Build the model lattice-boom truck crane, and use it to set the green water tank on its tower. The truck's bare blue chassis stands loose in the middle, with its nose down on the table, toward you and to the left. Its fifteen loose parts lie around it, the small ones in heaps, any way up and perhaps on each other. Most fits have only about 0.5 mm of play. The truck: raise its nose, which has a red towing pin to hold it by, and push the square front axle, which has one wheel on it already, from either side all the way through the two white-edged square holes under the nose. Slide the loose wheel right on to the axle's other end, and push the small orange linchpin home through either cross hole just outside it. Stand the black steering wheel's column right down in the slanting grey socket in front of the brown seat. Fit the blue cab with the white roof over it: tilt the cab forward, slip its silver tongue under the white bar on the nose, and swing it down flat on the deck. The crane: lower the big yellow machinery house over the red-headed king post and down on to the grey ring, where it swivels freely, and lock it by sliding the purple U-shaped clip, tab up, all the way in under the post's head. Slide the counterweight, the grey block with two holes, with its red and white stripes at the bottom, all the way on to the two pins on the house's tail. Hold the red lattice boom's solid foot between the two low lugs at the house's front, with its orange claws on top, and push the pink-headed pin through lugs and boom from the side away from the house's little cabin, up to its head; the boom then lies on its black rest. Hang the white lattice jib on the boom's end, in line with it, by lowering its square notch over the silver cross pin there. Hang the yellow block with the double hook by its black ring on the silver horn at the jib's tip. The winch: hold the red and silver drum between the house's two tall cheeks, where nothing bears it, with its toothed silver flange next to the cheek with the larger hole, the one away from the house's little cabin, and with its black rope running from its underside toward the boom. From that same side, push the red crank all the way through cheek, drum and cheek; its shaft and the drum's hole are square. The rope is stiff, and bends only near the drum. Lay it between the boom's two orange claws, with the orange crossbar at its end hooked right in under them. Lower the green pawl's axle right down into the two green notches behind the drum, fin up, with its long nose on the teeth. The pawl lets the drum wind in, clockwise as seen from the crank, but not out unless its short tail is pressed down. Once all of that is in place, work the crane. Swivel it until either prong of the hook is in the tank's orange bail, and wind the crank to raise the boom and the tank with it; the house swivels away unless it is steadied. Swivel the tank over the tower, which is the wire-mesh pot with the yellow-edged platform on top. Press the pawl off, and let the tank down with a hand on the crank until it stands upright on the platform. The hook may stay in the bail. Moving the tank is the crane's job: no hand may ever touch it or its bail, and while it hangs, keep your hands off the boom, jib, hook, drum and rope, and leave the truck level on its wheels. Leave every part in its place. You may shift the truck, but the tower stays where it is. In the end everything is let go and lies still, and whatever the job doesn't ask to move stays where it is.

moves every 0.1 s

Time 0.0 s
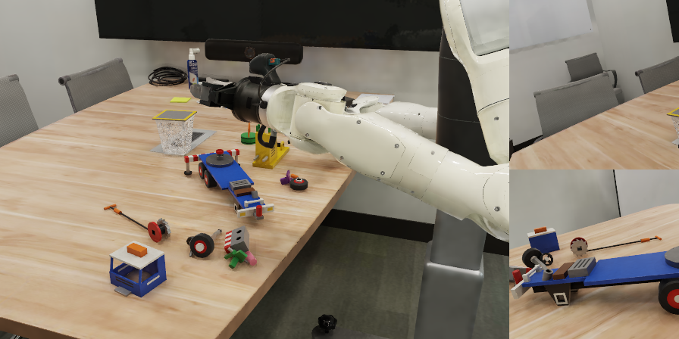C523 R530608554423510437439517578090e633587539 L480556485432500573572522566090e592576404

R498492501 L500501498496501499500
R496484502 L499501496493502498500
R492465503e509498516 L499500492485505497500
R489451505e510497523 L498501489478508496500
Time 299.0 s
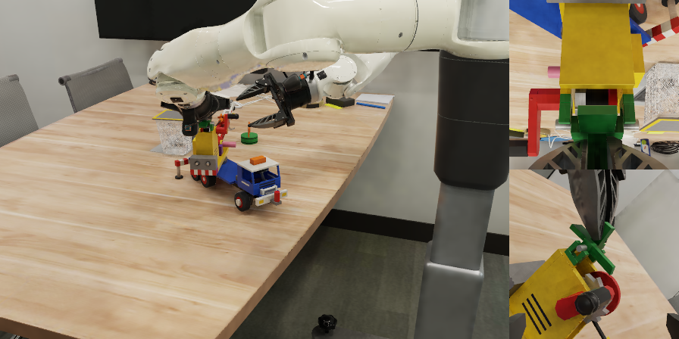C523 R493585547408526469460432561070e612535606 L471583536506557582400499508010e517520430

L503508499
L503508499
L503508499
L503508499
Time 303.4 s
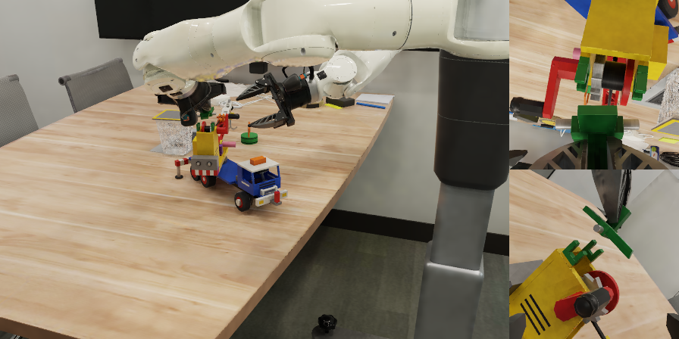C523 R493585547408526469460432561070e612535606 L472578535519557580402519509010e517519435

L498505500499499494492
L498508500
L500508499
L500505499
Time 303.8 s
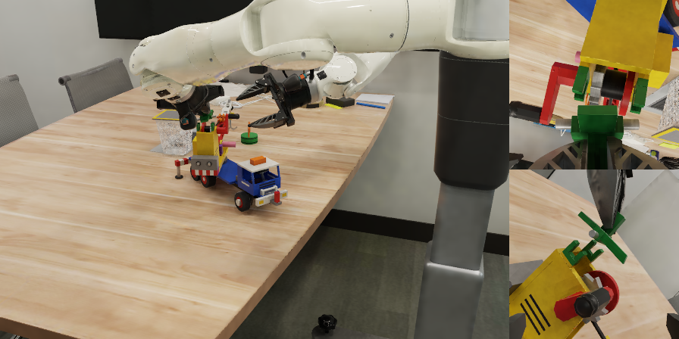C523 R493585547408526469460432561070e612535606 L471580536520556580403523509010e516521438

L500503500
L500502500
L500502499
L500502499
L500502499
L500502499
hold
L499505499
L499508500
L498506500
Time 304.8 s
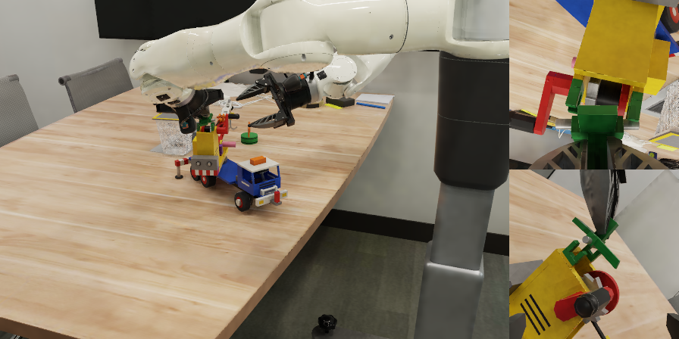C523 R493585547408526469460432561070e612535606 L471582535520557580403523508010e516522437

L497502500
L499502500501500508491
L502503500501500516491
L505502499501501514491
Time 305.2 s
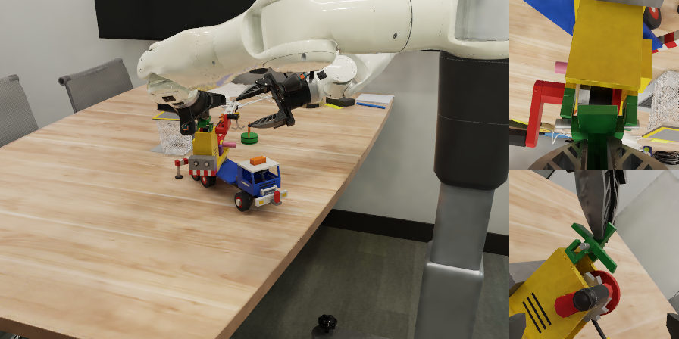C523 R493585547408526469460432561070e612535606 L470583536513558581401511508010e517521434

L505504499501501510491
L504506499500500506491
L504507499499500504491
L503508499
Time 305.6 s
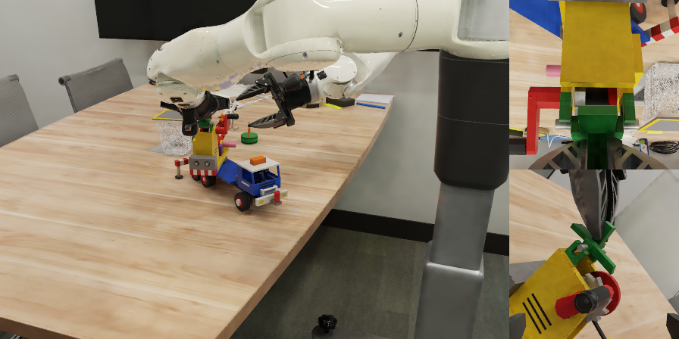C523 R493585547408526469460432561070e612535606 L471583536506557582400500508010e517520430

L503508499
L503508499
L503508499
L503508499
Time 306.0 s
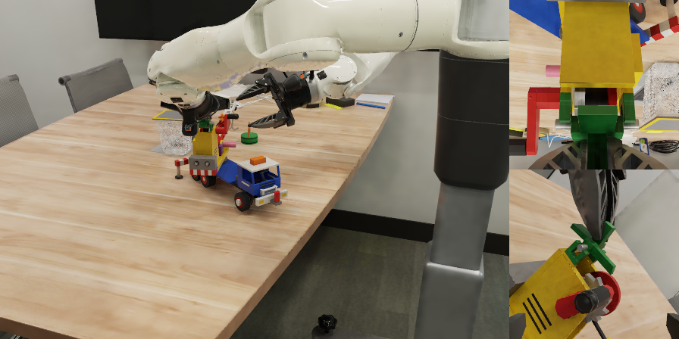C523 R493585547409526469460432561070e612535606 L471583536506557582400499508010e517520430

L503508499
L503508499
L503508499
L503508499
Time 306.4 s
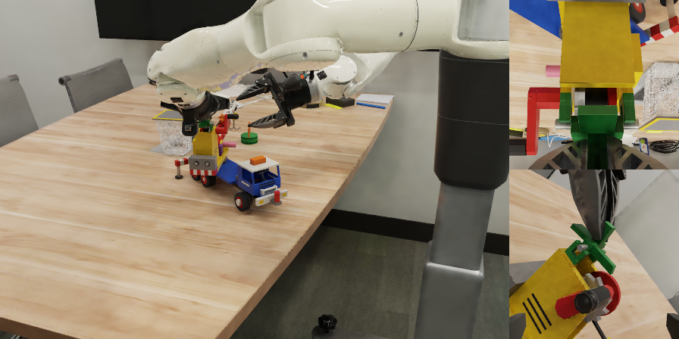C523 R493585547409526469460432561070e612535606 L471583536506557582400499508010e517520430

L503508499
L503508499
L503508499
L503508499
L503508499
L503508499
L502504500
L500501500500500500492
L500496500
L500491500
L500486500
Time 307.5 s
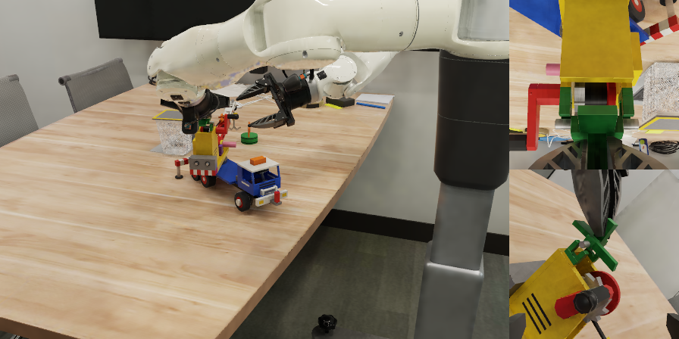C523 R493585547408526469460432561070e612535606 L470581535506558582400499508010e517519429

L500484501
L501490501
L501496501
hold
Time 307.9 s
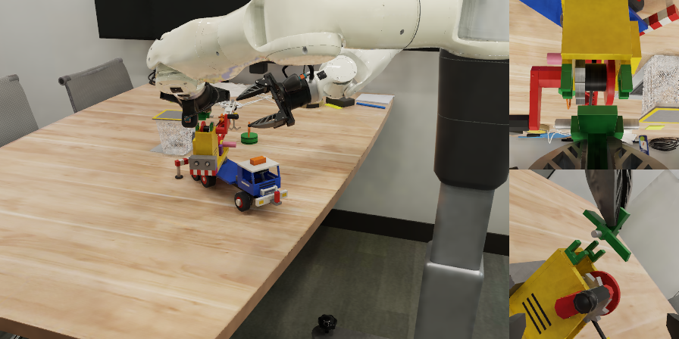C523 R493585547409526469460432561070e612535606 L471579535506557582400499508010e518518429

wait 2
L500499500499501496492
L500499500499501491492
L498500501499501490492
L497501500499501490492
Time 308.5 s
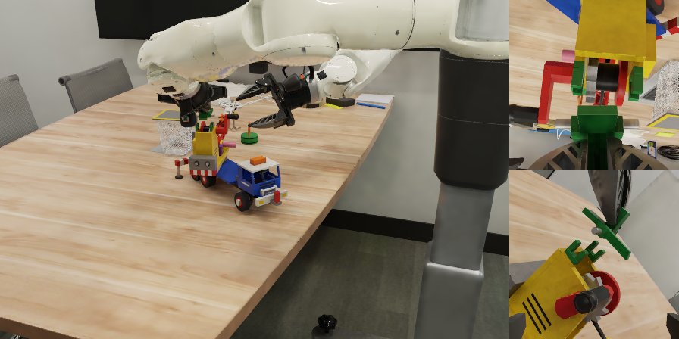C523 R493585547409526469460432561070e612535606 L471578535513557581401509510010e517518433

L497501500498501491492
L497501500498501491492
L498504501499501494492
L498508500
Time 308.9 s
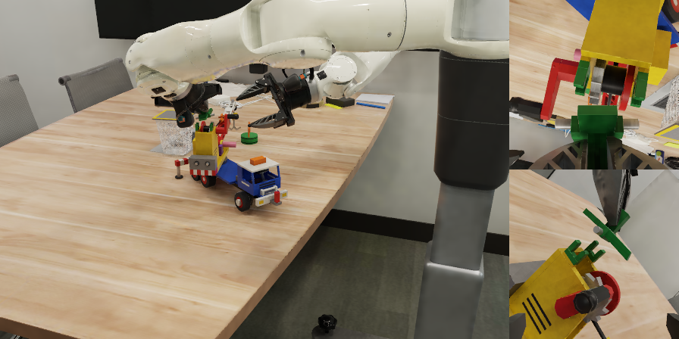C523 R493585547409526469460432561070e612535606 L471579536522557579403522511010e516521440

L499506499
L500503500
hold
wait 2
L500504500
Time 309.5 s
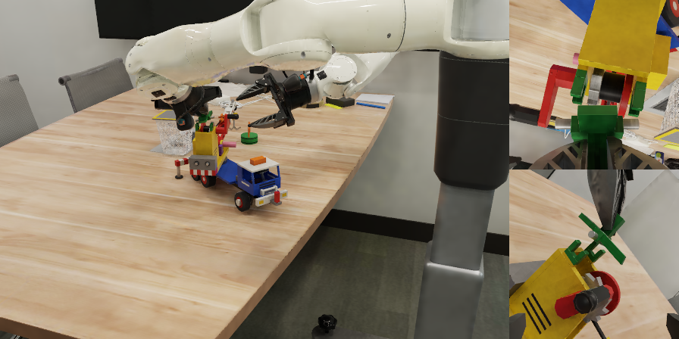C523 R493585547409526469460432561070e612535606 L470580536522557579403522511010e516522440

L500508500
L498506500
L496503500
L498502500501500508492
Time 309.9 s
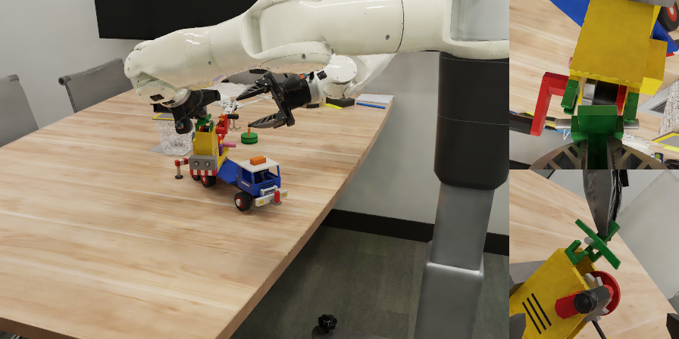C523 R493585547409526469460432561070e612535606 L469582536520557580403519511009e516523441

L502503499502500516492
L505502498502501514492
L505504498501501510492
L504506499501500506492
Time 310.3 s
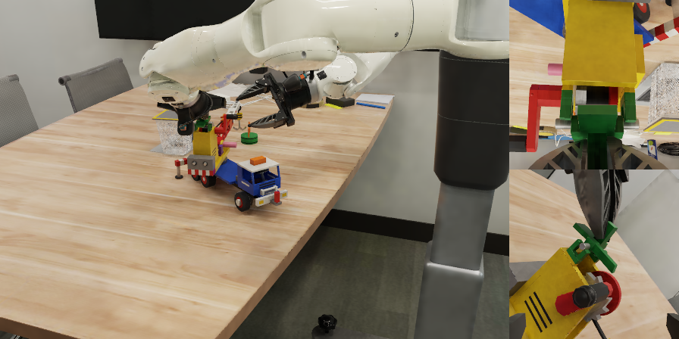C523 R493585547409526469460432561070e612535606 L470583536510557582401501511009e517520433

L504507499500500504492
L503507499
L503508499
L503508499
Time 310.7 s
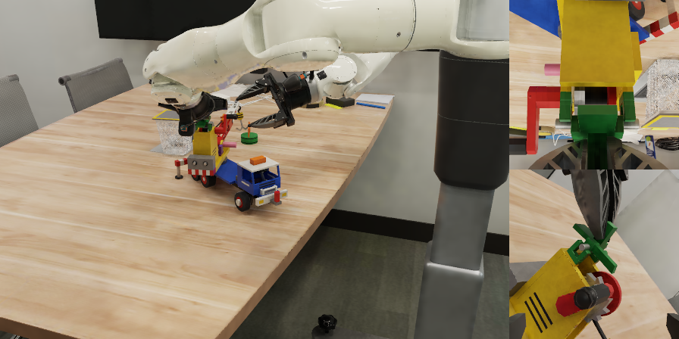C523 R493585547409526469460432561070e612535606 L470583536508556582401498511009e517520432

L503508499
L503508499
L503508499
L503508499
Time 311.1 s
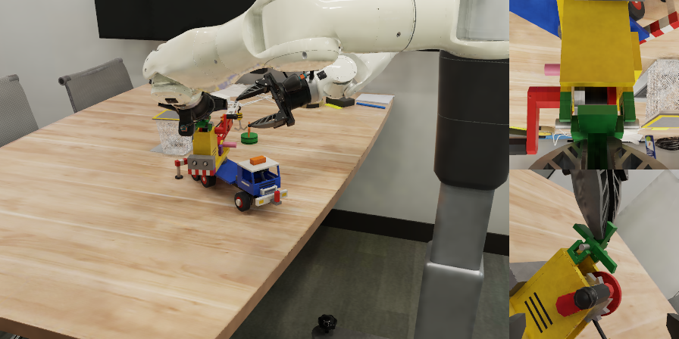C523 R493585547409526469460432561070e612535606 L470583536508556582401498511009e517520432

L503508499
L503508499
L503508499
L503508499
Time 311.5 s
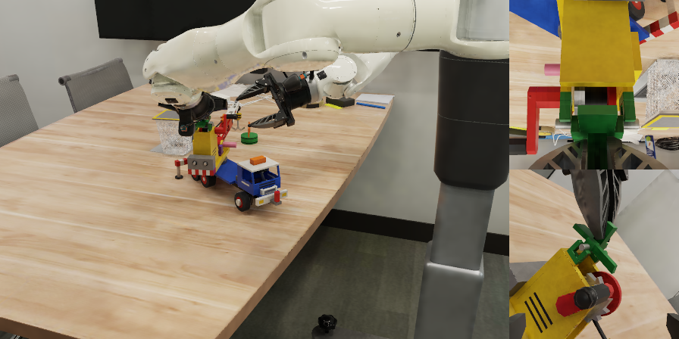C523 R493585547409526469460432561070e612535606 L470583536508556582401498511009e517520432

L503508499
L503508499
L503508499
L503508499
